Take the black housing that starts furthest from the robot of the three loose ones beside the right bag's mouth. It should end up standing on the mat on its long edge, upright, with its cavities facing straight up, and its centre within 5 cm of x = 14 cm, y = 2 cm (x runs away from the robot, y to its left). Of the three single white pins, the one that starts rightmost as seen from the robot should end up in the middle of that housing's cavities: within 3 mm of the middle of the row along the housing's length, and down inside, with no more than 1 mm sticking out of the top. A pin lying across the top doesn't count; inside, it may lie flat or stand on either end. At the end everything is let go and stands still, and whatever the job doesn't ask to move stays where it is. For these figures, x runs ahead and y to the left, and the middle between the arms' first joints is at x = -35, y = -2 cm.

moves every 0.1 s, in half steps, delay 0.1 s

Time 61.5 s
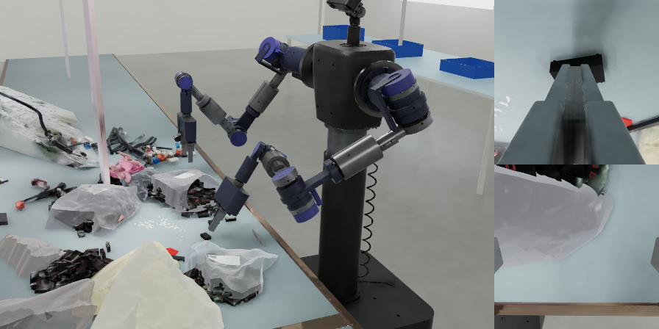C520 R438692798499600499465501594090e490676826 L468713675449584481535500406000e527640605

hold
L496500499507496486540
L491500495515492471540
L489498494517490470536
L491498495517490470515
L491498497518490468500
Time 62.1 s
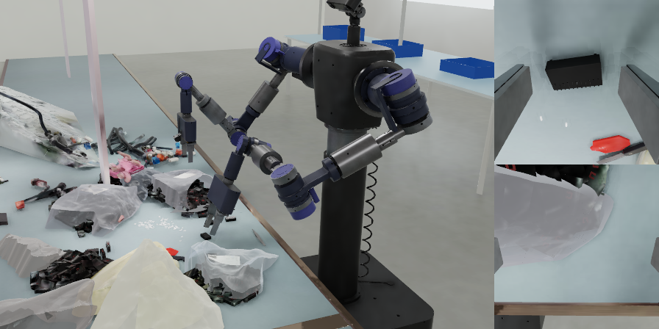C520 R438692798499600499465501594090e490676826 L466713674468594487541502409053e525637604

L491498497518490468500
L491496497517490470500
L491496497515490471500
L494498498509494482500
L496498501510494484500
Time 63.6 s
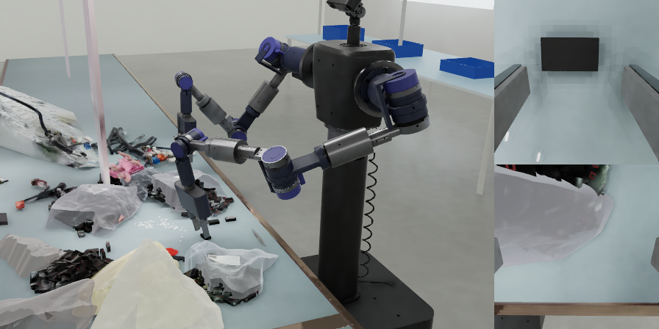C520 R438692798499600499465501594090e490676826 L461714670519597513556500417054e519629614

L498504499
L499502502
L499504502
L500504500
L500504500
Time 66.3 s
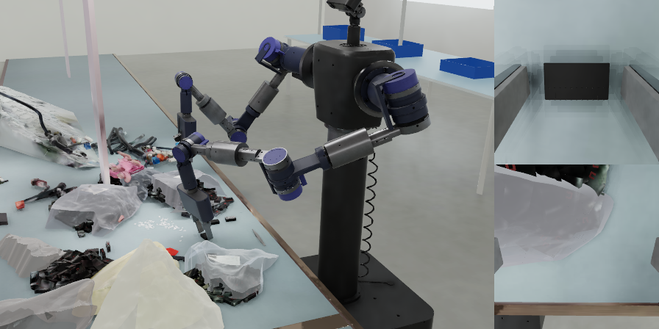C520 R438692798499600499465501594090e490676826 L464717673521597515556500417054e520631616

L500502500
L500504500
L500506500
L500506500
L500504500
hold
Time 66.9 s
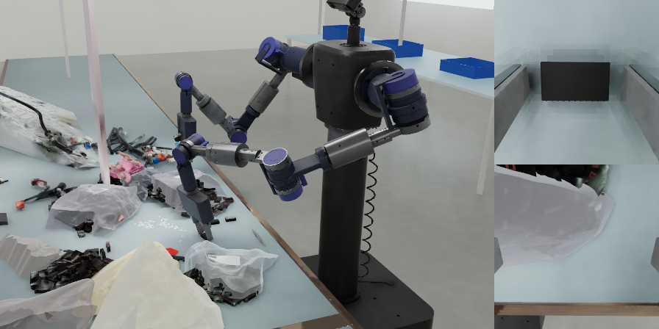C520 R438692798499600499465501594090e490676826 L464718673521597515556500417054e520631616

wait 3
L500502500500500500495
L500500500500500500495
L500500500500500500493
L500500500500500500493
L500500500500500500493
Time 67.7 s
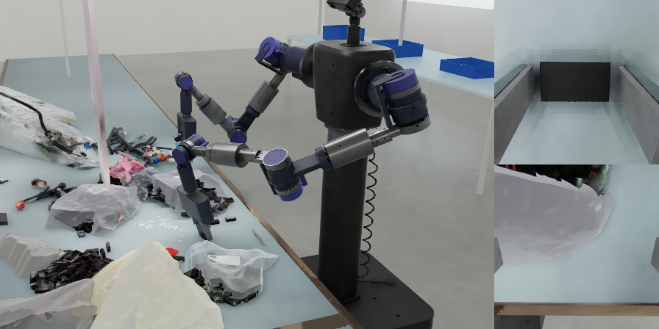C520 R438692798499600499465501594090e490676826 L464719673521597515556500417047e520631616

L500500500500500500493
L500500500500500500493
L500500500500500500493
L500500500500500500493
L500500500500500500495
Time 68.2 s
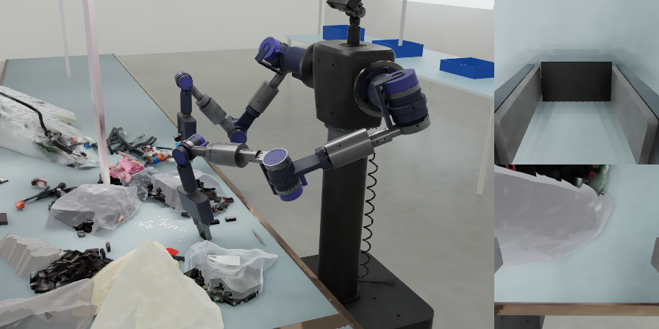C520 R438692798499600499465501594090e490676826 L464719673521597515556500417039e520631616

L500500500500500500495
L500500500500500500507
hold
hold
hold
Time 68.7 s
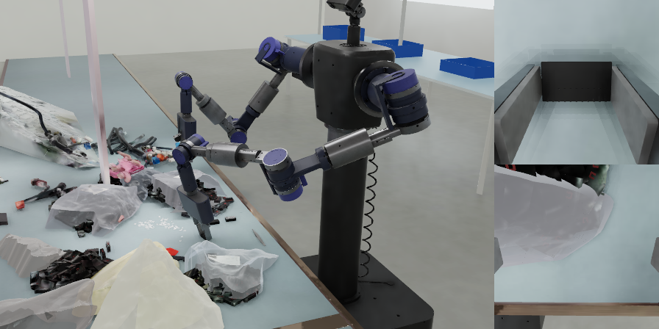C520 R438692798499600499465501594090e490676826 L464719673521597515556500417039e520631616

L500490500500496500500
L500482500500492500500
L499486502500484500500
L499492502500476500500
L501496503500470500500
L501500504500466500500
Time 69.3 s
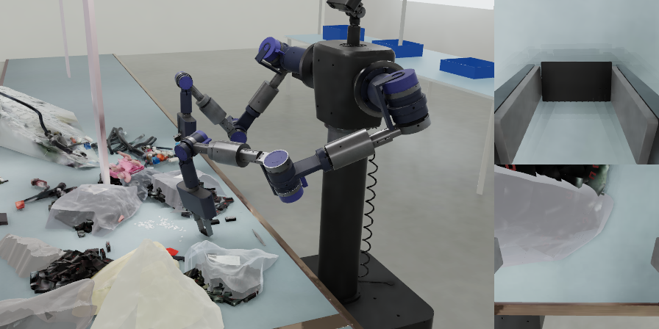C520 R438692798499600499465501594090e490676826 L464715675519597518568500426039e521632613

L501502504500466500500
L501502504500466500500
L501502503500466500500
L501500503500466500500
L501500504502466501500
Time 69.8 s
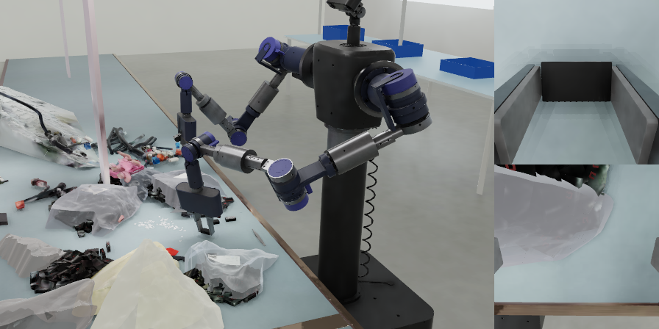C520 R438692798499600499465501594090e490676826 L464715676512597523588500453039e524636606

L501502504502464501500
L501502503500466500500
L501502503500468500500
L499504502500478500500
L500506500500490500500
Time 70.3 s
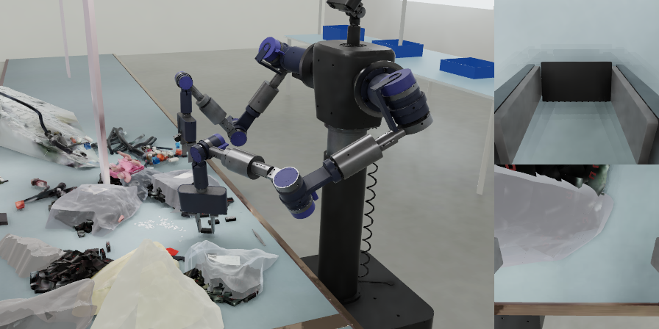C520 R438692798499600499465501594090e490676826 L464716678504597526599500483039e527640601

L500504500500492500500
L502504501500492500500
L500504500
L500506500
L500506500
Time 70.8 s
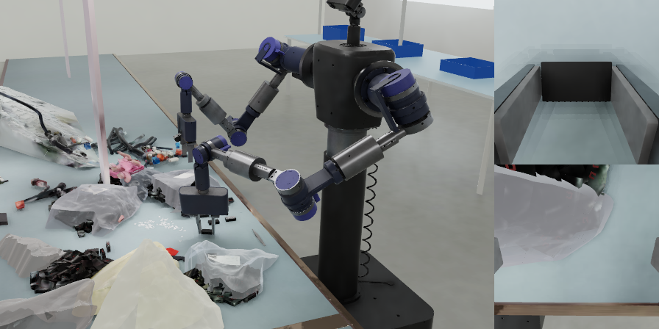C520 R438692798499600499465501594090e490676826 L464717678503597526599500490039e528642601

L500504500
L500504500
L500506500
L500504500
hold
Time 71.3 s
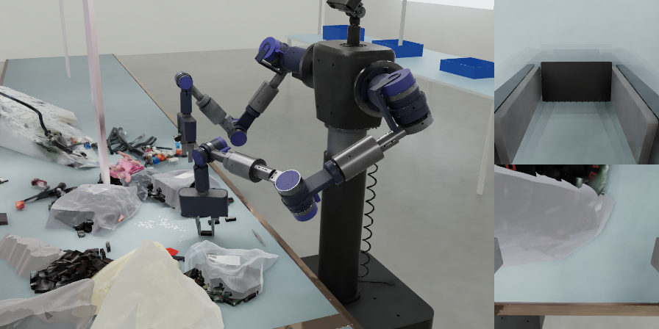C520 R438692798499600499465501594090e490676826 L464718677502597526600500490039e529642601

hold
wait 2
L500500500500498500516
L500500500500498500516
hold
hold
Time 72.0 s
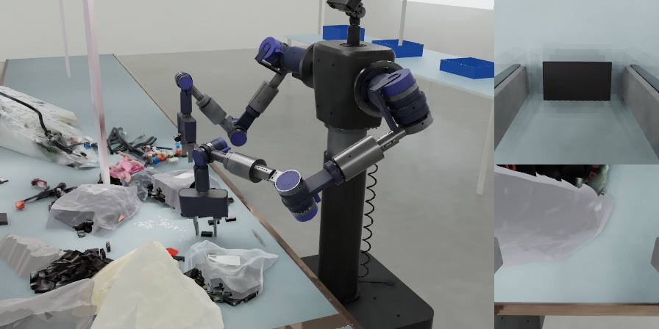C520 R438692798499600499465501594090e490676826 L464718677502597526600500491055e529642600

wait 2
L500492500507500498500
L500484500516500497500
L499484497524500498500
L501488498529500497500
L501490496531498496500
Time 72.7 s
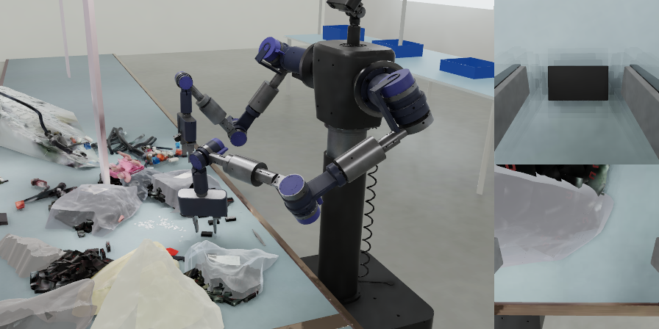C520 R438692798499600499465501594090e490676826 L464715678504592539599500490055e531644596

L501488498533498497500
L501494496529500496500
L501498498525500496500
L499502497513498498500
L501504498504498499500
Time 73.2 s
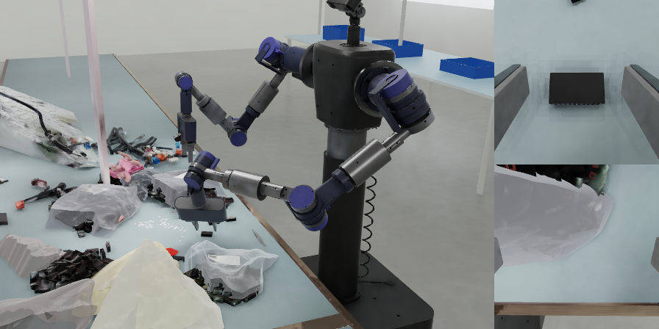C520 R438692798499600499465501594090e490676826 L464713678506579561600500490055e537649590

L500504500504500499500
L500504500
L500504500
L500502500502500501500
hold
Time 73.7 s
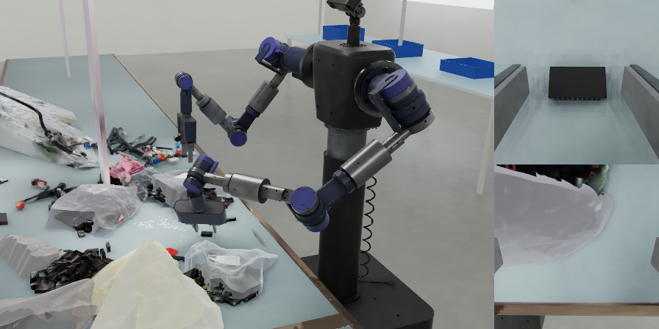C520 R438692798499600499465501594090e490676826 L464714677506577563600500491055e538650590

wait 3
L500502500
L501504503
L501506503
L502504501
L502504501
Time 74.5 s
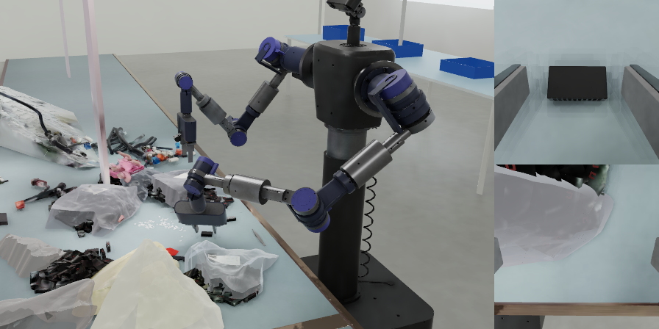C520 R438692798499600499465501594090e490676826 L464715677506577564600500491055e538650590

L500506500
L499504502
L500504500502500501500
L500504500
L500506500
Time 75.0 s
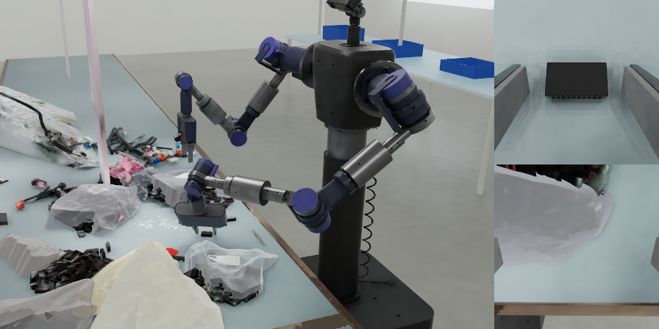C520 R438692798499600499465501594090e490676826 L464716677506577564600500491055e539651590

L500504500502498501500
L500504500
hold
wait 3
L501500503502500501500
L501500504
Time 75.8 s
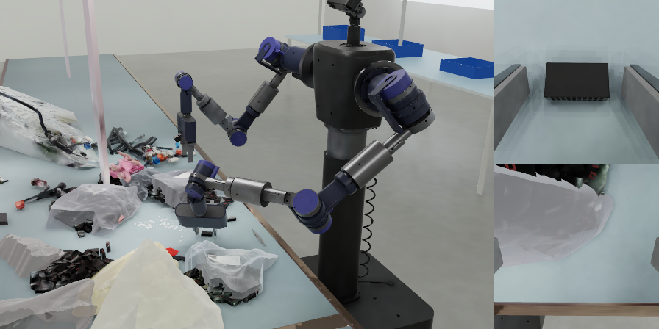C520 R438692798499600499465501594090e490676826 L464717677505576565600501492055e540652590

L501502504504500501500
hold
hold
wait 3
L502502501501500498495
L502500501501500498495
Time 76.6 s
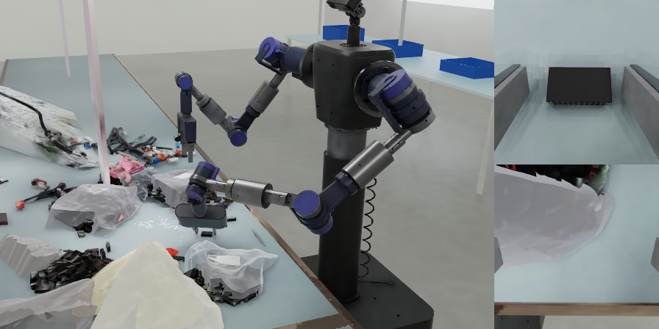C520 R438692798499600499465501594090e490676826 L464716678504574567600502492054e540652590

L500500500500500500493
L500502500499500502493
L500500500500500500493
L500500500500500500493
L500500500500500500493
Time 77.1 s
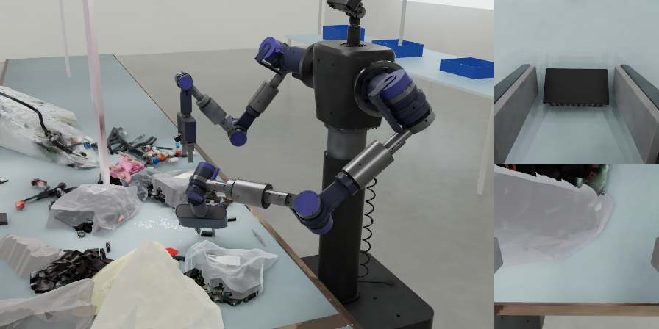C520 R438692798499600499465501594090e490676826 L464716678504574567600501492043e540653590

L500500500500500500493
L500500500500500500493
L500500500500500500495
L500500500500500500495
L500500500500500500507
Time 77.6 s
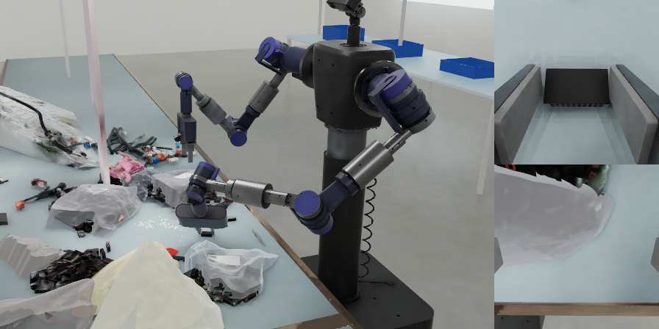C520 R438692798499600499465501594090e490676826 L464716678504574567600501492039e540653590

hold
hold
hold
L500492500
L500482500
L501478498487510500500
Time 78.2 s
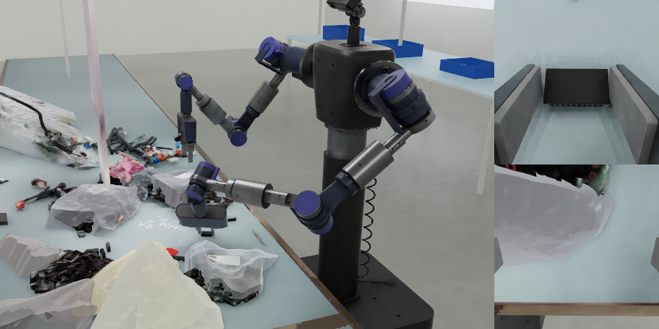C520 R438692798499600499465501594090e490676826 L465716679504574567600502492039e540652590

L503478499476522502500
L499482496475524506500
L502486501475524506500
L501488498475524506500
L501490498474524508500
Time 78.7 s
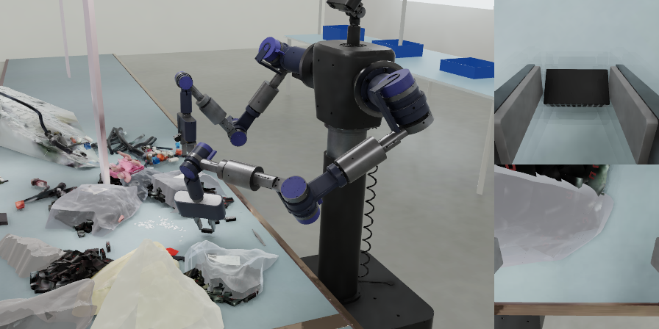C520 R438692798499600499465501594090e490676826 L465712677513587548596501473039e531643595

L503494499474524508500
L503496499475524510500
L504496499476524513500
L505498498477524511500
L503498497476524513500
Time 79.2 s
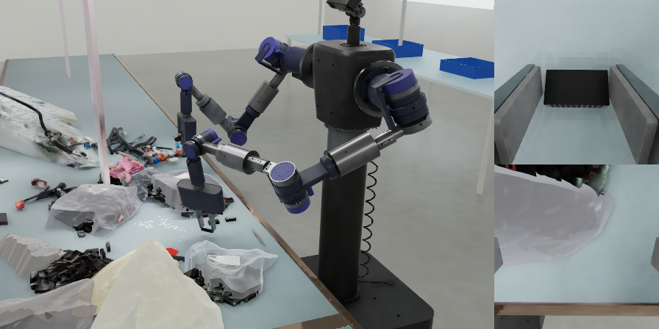C520 R438692798499600499465501594090e490676826 L466712676512597523587501451039e525636603

L503498497478524515500
L503500499488514509500
L503500499488514509500
L503500497483520513500
L503500499488514509500
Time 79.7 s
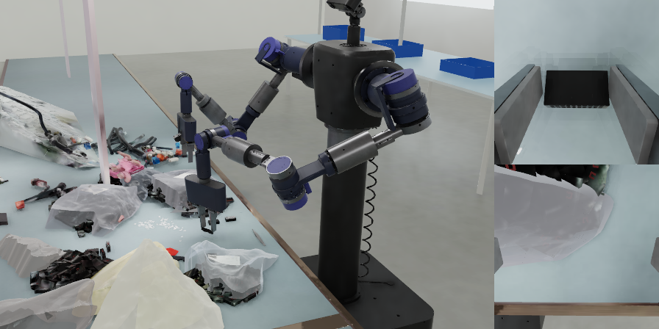C520 R438692798499600499465501594090e490676826 L467712675503600505577500436039e523634607

hold
hold
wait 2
L503500499491510507500
L503500499483520517500
L501502498482524519500
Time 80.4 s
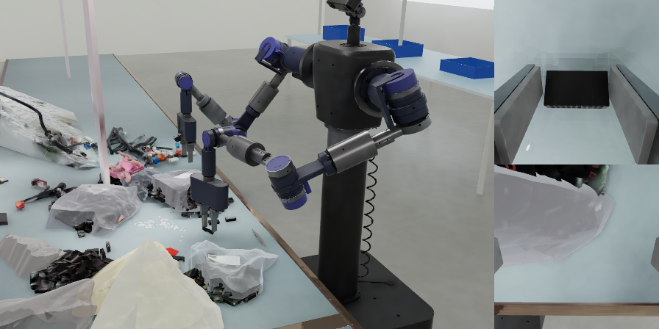C520 R438692798499600499465501594090e490676826 L467712675497600497570500428039e522633608

L502504494482524519500
L503506497482524521500
L503506499484524522500
L501506496486524522500
L501508496486524522500
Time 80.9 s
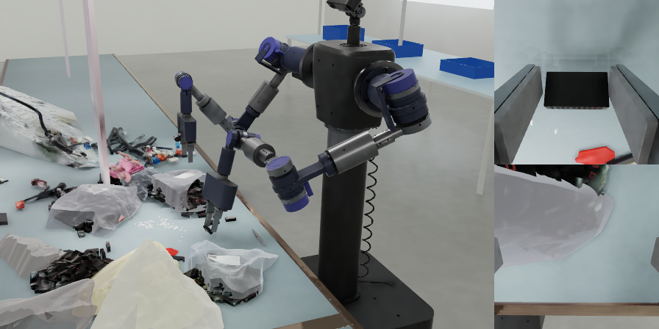C520 R438692798499600499465501594090e490676826 L467712675474595484551500414039e523634607

L501508496487524523500
L501508498489524524500
L501508498489524526500
L501508498491524524500
L501508498494522523500
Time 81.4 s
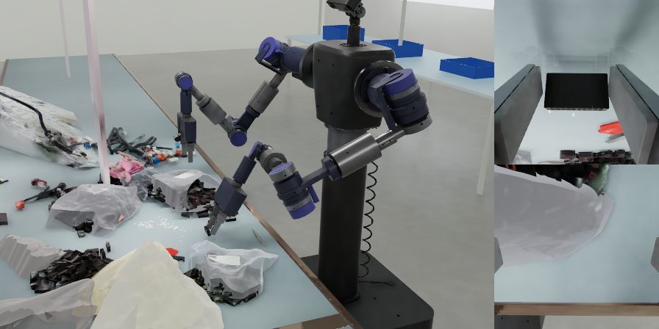C520 R438692798499600499465501594090e490676826 L467714675449584483530499404039e525637603

L499508497494520521500
L500506500495514515500
L501506498497508509500
L500506500499508508500
L500506500499508508500
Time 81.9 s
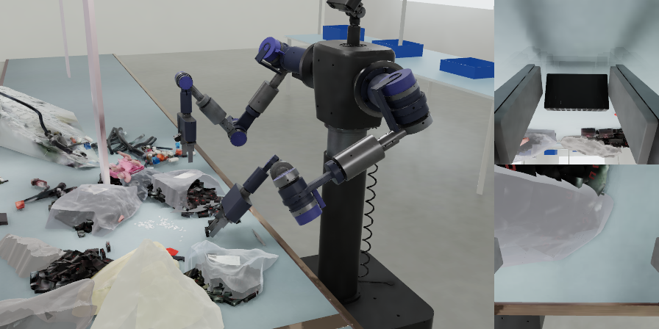C520 R438692798499600499465501594090e490676826 L467716674435575488516498401039e527639599

L500504500499506508500
L500504500500506506500
hold
L501504498499502504500
L500504500499504504500
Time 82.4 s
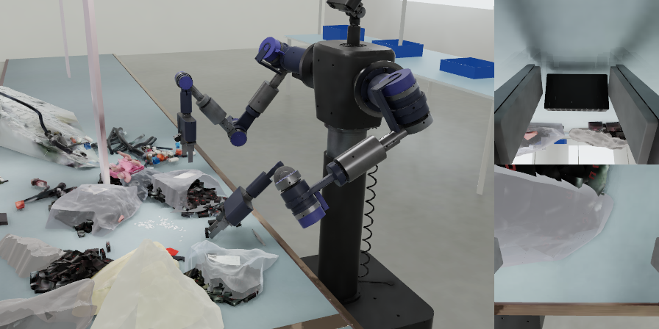C520 R438692798499600499465501594090e490676826 L467716674430571492511499401039e528640596

L502506501499504504500
L500504500501504504500
L500506500501504504500
L501506498
L503504499499502502500
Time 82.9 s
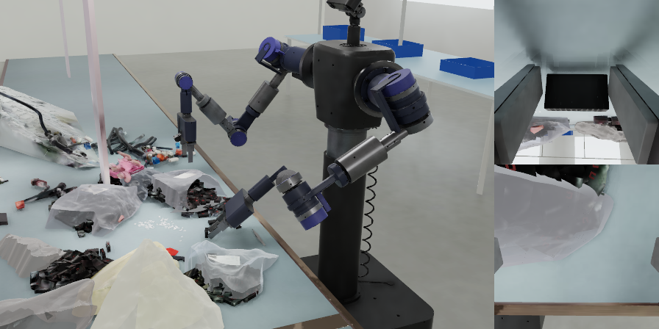C520 R438692798499600499465501594090e490676826 L467717675426567494507499400039e529641595

Le508510494
hold
hold
hold
hold
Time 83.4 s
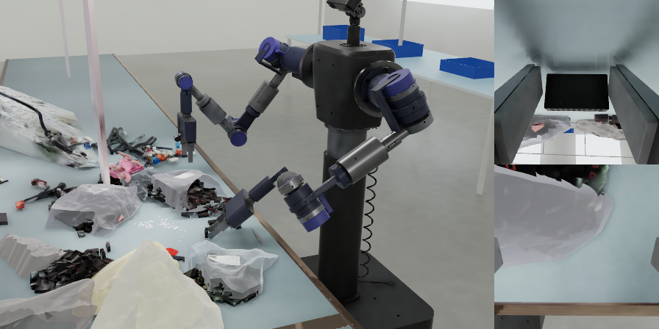C520 R438692798499600499465501594090e490676826 L467717675426567495507499400039e530642595

hold
hold
L502502501500500500514
L502502501500500500514
hold
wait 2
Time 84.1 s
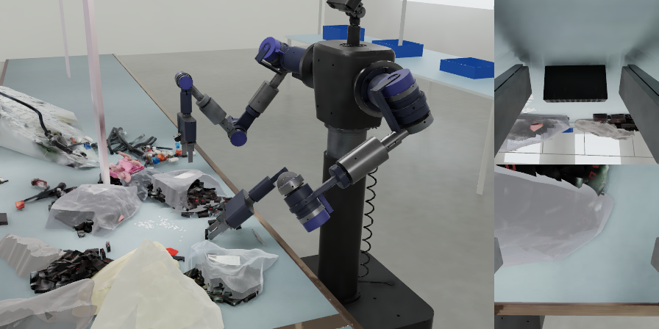C520 R438692798499600499465501594090e490676826 L466717674425566494507499400052e530642595

hold
L502492501
L502482501
L500478500
L500476500
L500474500
L499474497
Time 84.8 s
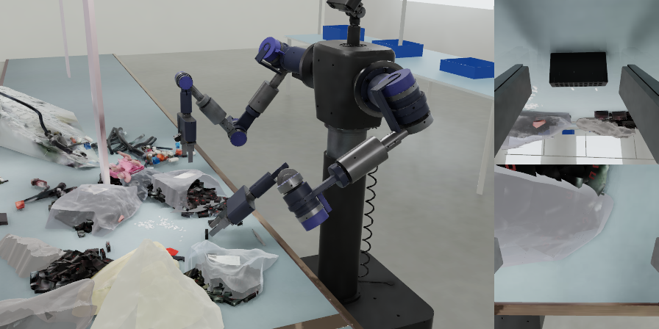C520 R438692798499600499465501594090e490676826 L468713675426567495506499400052e530641594

L498486499
hold
hold
hold
L497494501499500497495
L492488506499500496495
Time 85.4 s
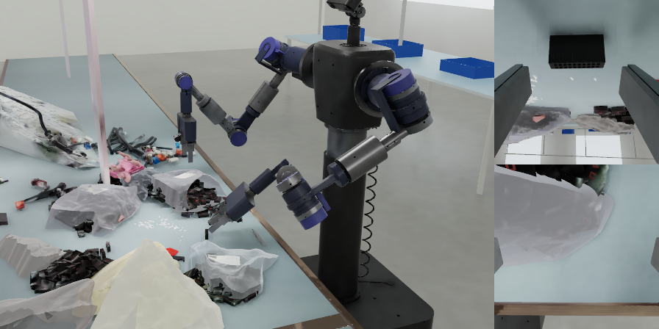C520 R438692798499600499465501594090e490676826 L467710675427568494506499400051e529639594

L485490507502498494493
L480496510503498492493
L479498512501498492493
L479498512501498492493
L478500513503498491493
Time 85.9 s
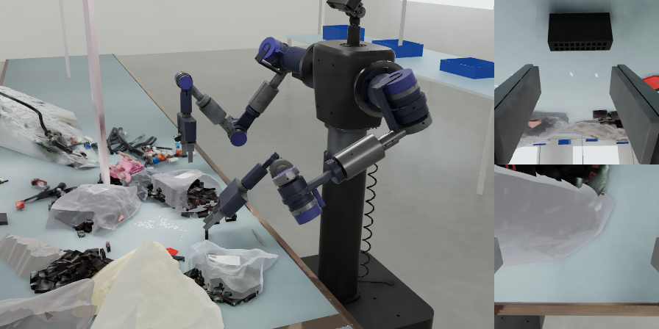C520 R438692798499600499465501594090e490676826 L463709675431572493508498400040e526636596

L476498513503498491493
L476498513501498492493
L478500515501498492493
L478500515501498490493
L478500513501498490493
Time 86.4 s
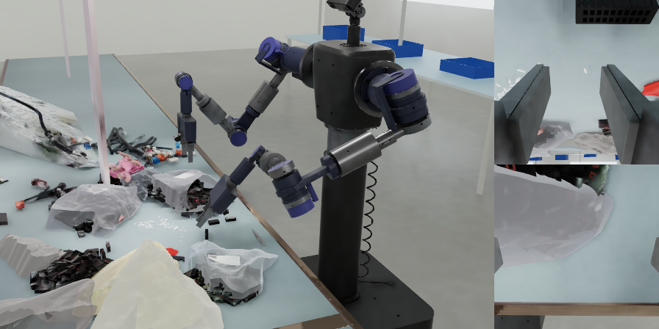C520 R438692798499600499465501594090e490676826 L456709679438578493510499401028e523633600

L478500513503498492493e494496517
L479500512503498492493
L487500506502498494493
L489502507501498496495
L486506510
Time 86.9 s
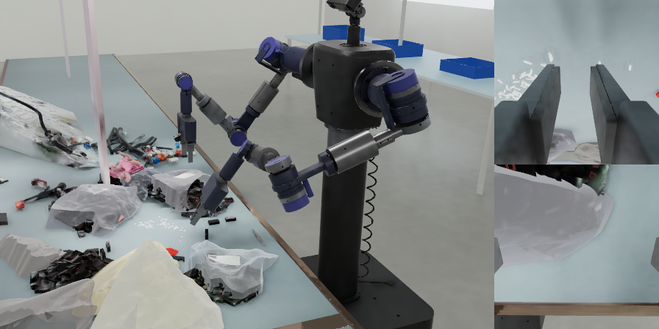C520 R438692798499600499465501594090e490676826 L451709681444582493512500401017e522631604

L488504509501500498500
L489504507
L490506505499500497500
L492508506
L492506506501500498500
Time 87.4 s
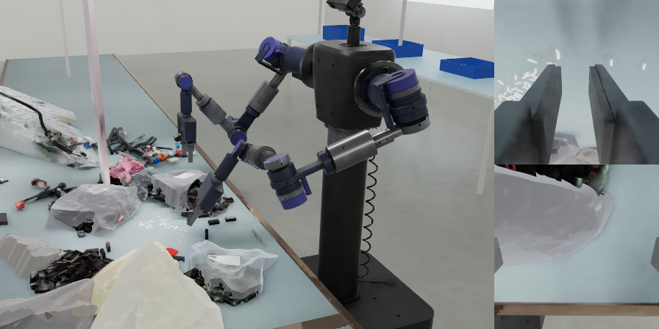C520 R438692798499600499465501594090e490676826 L448711683445584493512500401016e521630608

L494504504
L495506502
L494506504
L494506504
L497506503
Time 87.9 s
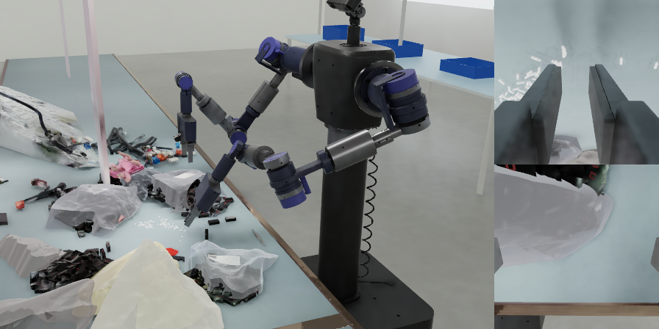C520 R438692798499600499465501594090e490676826 L446712684446584493512500401016e521630609

L497506503
L497504501
L497504501
L497504501
L499504502
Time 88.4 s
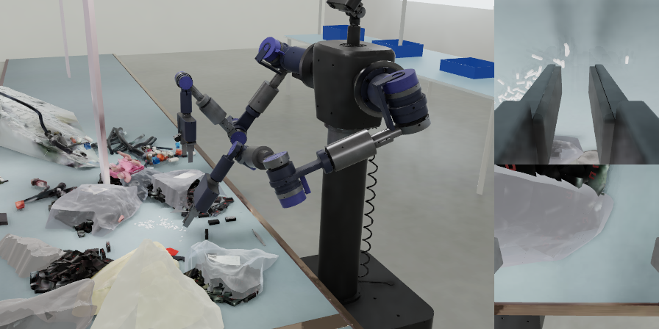C520 R438692798499600499465501594090e490676826 L445713684446584493512500401016e520630610

L499504502
L497504501
L497504501
L497504503
L497504503
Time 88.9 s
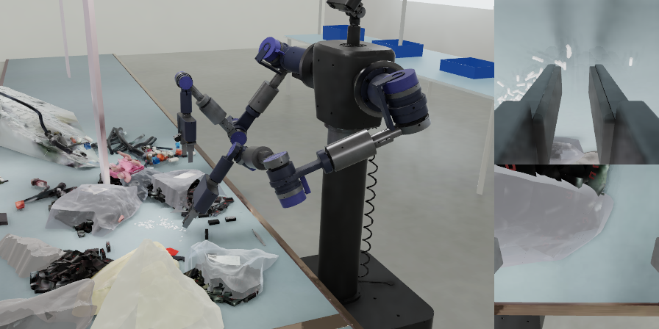C520 R438692798499600499465501594090e490676826 L444714685446584493512500401016e521631611

L499504502
L499504502
L497504501
hold
hold
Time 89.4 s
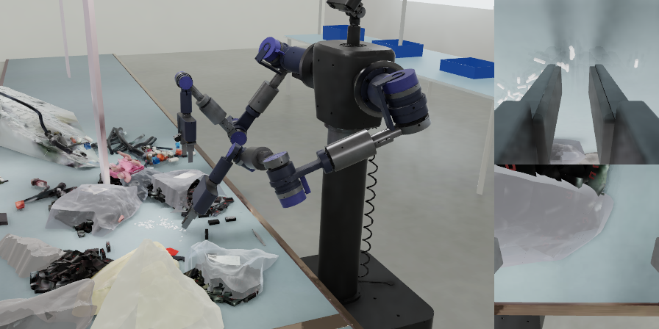C520 R438692798499600499465501594090e490676826 L444715685446584493512500401016e521631612

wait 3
L499502502
L500506500
L500506500
L500506500
hold
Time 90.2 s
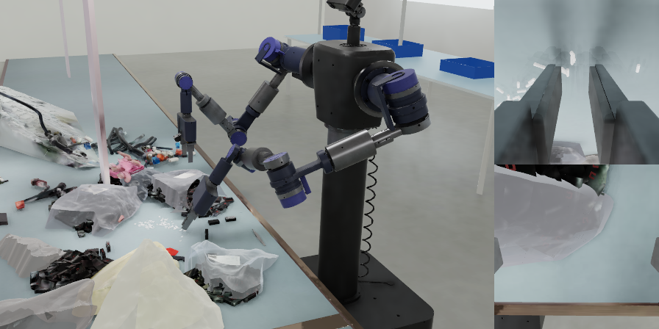C520 R438692798499600499465501594090e490676826 L444716685446584493512500401016e521631612

L499502502
L497504501
L500506500
L500504500
hold
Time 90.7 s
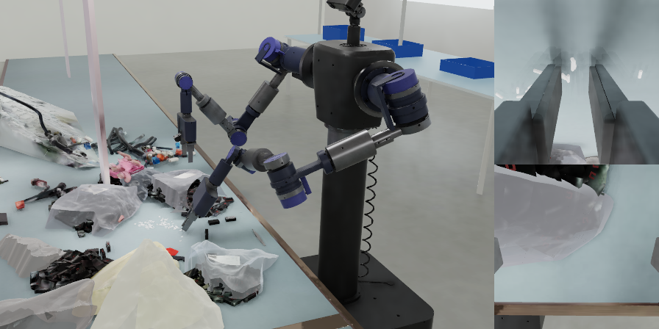C520 R438692798499600499465501594090e490676826 L444717685446584493512500401016e521632613

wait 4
L498502499
L498504499501498498500
L499506502
L499506502
L498504499
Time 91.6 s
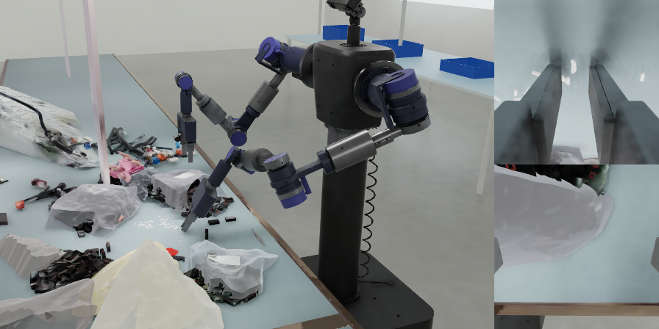C520 R438692798499600499465501594090e490676826 L443718685446584493513500401016e521632613

L498504499
L498504499
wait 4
L504502499
L506502500
L504502499501500498500
